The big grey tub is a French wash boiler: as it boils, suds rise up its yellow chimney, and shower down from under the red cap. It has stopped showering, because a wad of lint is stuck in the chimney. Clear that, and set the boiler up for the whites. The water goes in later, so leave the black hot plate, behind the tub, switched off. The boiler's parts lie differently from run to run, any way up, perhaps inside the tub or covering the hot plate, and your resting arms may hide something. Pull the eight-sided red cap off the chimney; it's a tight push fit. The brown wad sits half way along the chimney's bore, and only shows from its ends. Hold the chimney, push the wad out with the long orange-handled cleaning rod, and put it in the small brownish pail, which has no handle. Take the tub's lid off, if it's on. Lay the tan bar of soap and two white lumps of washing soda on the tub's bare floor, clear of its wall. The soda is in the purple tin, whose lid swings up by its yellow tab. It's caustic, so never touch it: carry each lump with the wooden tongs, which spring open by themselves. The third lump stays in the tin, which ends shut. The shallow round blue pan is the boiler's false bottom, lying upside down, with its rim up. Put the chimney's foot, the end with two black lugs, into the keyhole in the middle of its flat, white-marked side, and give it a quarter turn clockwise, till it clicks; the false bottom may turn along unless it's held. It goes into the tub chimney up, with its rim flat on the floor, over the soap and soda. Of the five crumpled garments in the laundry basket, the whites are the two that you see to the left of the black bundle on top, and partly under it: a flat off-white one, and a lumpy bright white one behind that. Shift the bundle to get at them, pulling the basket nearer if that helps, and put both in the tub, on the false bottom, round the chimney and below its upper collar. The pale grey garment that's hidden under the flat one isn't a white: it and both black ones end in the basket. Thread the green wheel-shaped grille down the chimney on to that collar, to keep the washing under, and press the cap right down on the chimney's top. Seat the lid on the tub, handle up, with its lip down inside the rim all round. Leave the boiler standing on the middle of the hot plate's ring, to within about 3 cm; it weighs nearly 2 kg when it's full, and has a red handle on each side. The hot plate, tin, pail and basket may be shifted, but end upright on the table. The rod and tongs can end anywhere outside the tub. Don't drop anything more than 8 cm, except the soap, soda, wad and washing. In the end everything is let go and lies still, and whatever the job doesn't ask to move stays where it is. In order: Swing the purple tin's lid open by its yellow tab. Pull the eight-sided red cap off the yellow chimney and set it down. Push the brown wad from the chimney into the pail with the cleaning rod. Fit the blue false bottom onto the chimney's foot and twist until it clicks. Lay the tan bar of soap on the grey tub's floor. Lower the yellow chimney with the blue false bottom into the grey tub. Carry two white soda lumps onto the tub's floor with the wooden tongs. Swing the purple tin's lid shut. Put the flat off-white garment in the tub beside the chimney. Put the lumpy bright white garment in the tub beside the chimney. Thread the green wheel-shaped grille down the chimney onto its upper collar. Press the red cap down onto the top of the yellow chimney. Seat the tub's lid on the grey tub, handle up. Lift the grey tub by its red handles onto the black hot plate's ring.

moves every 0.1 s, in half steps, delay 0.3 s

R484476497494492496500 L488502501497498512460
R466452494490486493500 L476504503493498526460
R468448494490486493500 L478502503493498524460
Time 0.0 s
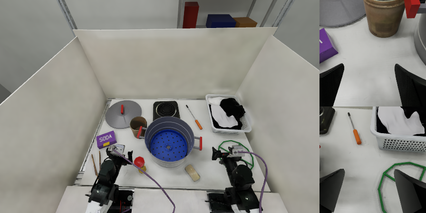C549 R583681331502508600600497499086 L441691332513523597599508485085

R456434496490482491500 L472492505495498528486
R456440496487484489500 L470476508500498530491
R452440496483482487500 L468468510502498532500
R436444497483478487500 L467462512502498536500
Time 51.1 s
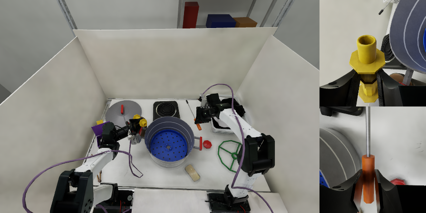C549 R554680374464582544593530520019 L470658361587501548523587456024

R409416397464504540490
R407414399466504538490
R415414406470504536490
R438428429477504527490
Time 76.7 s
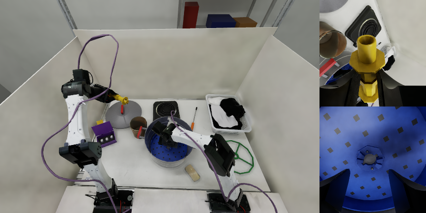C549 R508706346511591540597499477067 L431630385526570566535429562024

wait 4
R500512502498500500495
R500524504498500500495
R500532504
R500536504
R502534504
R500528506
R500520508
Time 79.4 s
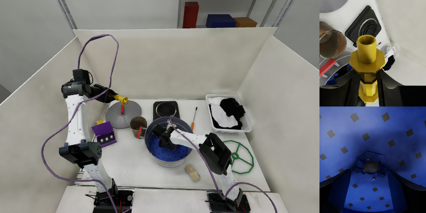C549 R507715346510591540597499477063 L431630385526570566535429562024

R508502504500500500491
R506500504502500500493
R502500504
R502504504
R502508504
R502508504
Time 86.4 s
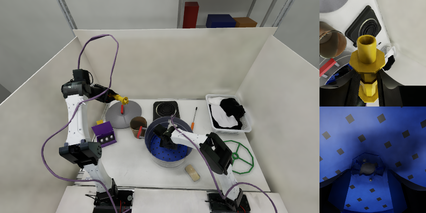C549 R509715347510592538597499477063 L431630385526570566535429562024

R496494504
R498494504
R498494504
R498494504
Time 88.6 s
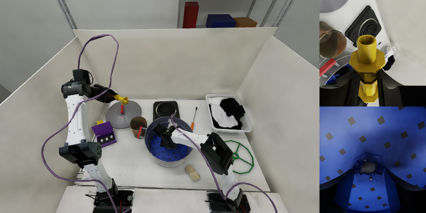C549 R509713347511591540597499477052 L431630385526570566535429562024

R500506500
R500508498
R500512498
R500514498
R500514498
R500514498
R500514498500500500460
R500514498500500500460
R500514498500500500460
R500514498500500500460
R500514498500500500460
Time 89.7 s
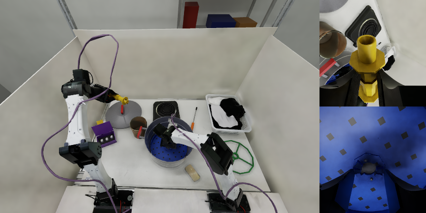C549 R509713347510591540597499477051 L431630385526570566535429562024

R500514498
R500512498
R500514498
R500514498
R500514498
R500514498
R500514498
R500512498
R500514498
R500512498
R500512498
R500512498
R500514498
R500514498500500500514
R500512498
R500514498
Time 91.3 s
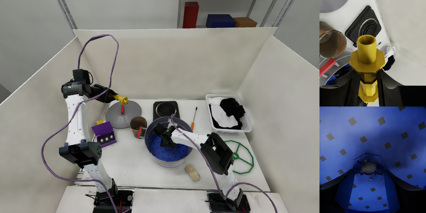C549 R509713348510591540597499477051 L431630385526570566535429562024

R504510494498500498493
R507508490496500494491
R509508490494500494492
R505506490494500496500
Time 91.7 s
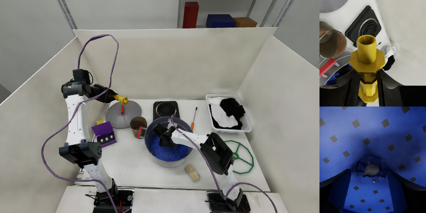C549 R508714349508590542597502477063 L431630385526570566535429562024

R503506490494500496500
R504506492
R504506492
R504506492
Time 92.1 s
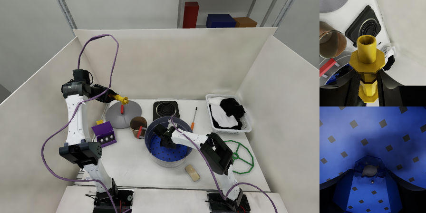C549 R508714348509590542597501477055 L431630385526570566535429562024

R504504492
R504504492
R504504492498500500460
R502504494498500500460
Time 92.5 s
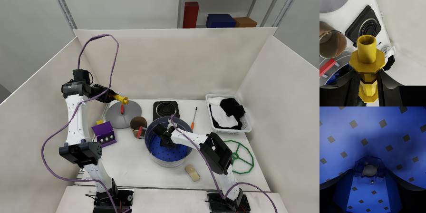C549 R508714348510590541597500477055 L431630385526570566535429562024

R502504494498500500460
R502504494498500500460
R502504494498500500460
R500504494
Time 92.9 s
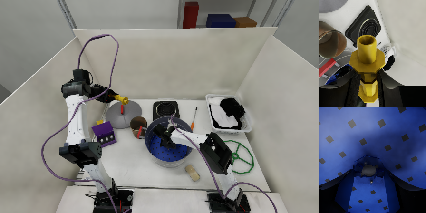C549 R509714348511591541597499476051 L431630385526570566535429562024

R502504494
R502504494
R502504496
R502504496
R502504496
R502504496
R502504496
R502504496
R502504496
R502504496
R502504496
R502504496
R502490496
R504478496
R504464498
R502448500
R502428500
R502408504
R499388510504496502490
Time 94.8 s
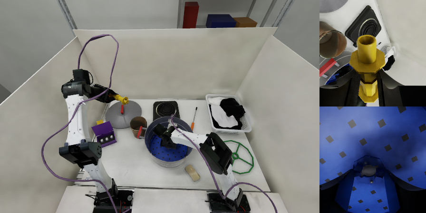C549 R509714348511591540597499476051 L431630385526570566535429562024

R497372516508496504490
R497362518512496505490
R497356522516496505490
R497348524522496507490
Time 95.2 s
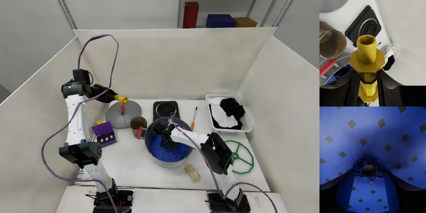C549 R509710346513593535597496475051 L431630385526570566535429562024

R495338528526496507490
R495358528528496509490
R496346530536496508490
R502338532542498506490
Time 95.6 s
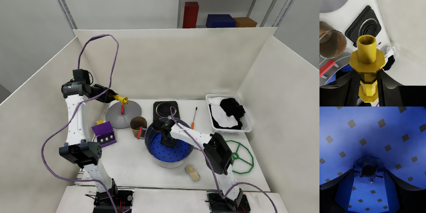C549 R510702344515594532597492476051 L431630385526570566535429562024

R502350536542498506490
R502338538548498506490
R506360538542500506490
R508348540548502506490
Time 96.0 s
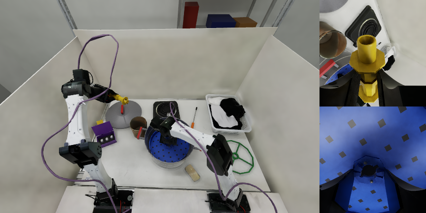C549 R509693344516593534597492477051 L431630385526570566535429562024

R508348540548502508490
R510360538544502508490
R510358536544502508490
R512364535542502508490
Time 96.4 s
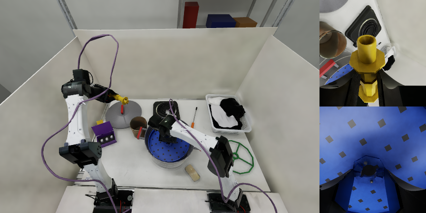C549 R508686344517590541597491478051 L431630385526570566535429562024

R512364537544502508490
R510378536541502510490
R512388535537502510490
R512392533535502512490
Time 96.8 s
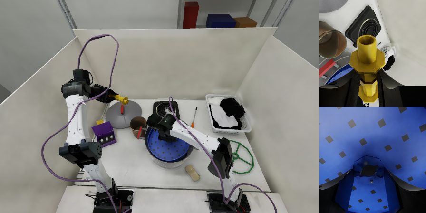C549 R508680344518587546597491478051 L431630385526570566535429562024

R510392536535502512490
R510394536535502514490
R508394536535502514490
R508400534533502512490
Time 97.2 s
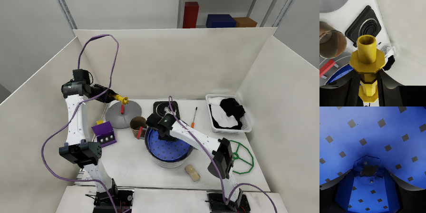C549 R508678344519586547597490479051 L431630385526570566535429562024

R508418530529502511490
R509452522520502503490
R509486514510500497490
R501510510
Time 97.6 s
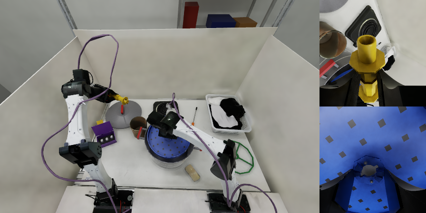C549 R508669346515582555597497477051 L431630385526570566535429562024

R496518506
R496518504
R498520502
R498520500
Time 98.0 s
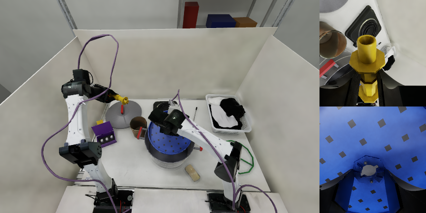C549 R509662348514578561597500477051 L431630385526571566535429562024

R498518498
R498514498
R498512500
R498512500
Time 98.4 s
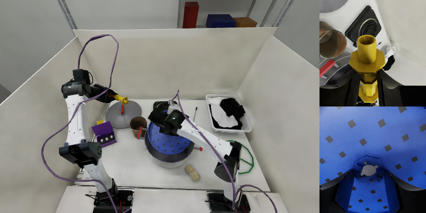C549 R509663349514578561597500477051 L431630385526571566535429562024

R498508500
R498504498
hold
hold
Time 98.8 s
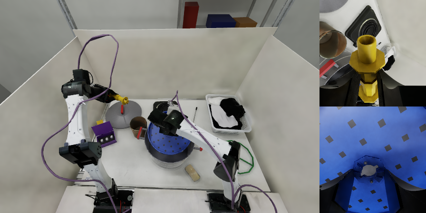C549 R509665349515578561597499477051 L431630385526571566535429562024

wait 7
R498470506504490508490 L496498500502498502490
R493444514511482515490 L490498503
R487416523517468521490 L486496503504496504490
R485388525525460525490 L482490503506496506490
R483374527531454526490 L476490505506494506490
R477374525537452524490 L474488503508494508490
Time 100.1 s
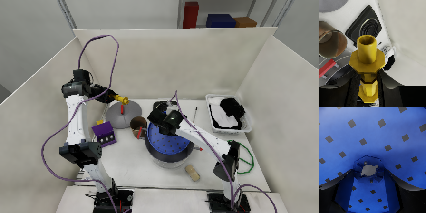C549 R508665349512578561598499481051 L431631385526571565535430562024

R469390524539450520490 L472486505508494508490
R461402524539448516490 L472486505510494507490
R455410524541448514490 L472484503510494509490
R451408527545448514490 L472482503510494509490
